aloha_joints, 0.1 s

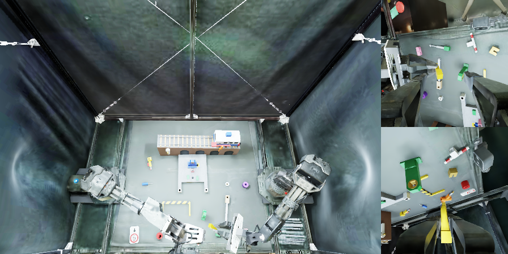R joints 52 -2 31 -61 51 -64, -218 -111 168, 12 75 -65, -91 35 23, 9. L joints -28 18 -31 0 72 68, -250 -17 284, -22 -43 -87, 7 89 -46, 49. Camera -228 7 1228, 44 0 -90, 0 -100 0
[-0.486, 0.310, -0.533, 0.005, 1.260, 1.187, 0.77, 0.906, -0.032, 0.542, -1.059, 0.885, -1.109, 0.15]

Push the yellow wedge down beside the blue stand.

[-0.491, 0.327, -0.552, 0.003, 1.253, 1.167, 0.79, 0.921, 0.014, 0.471, -1.185, 0.877, -1.108, 0.00]
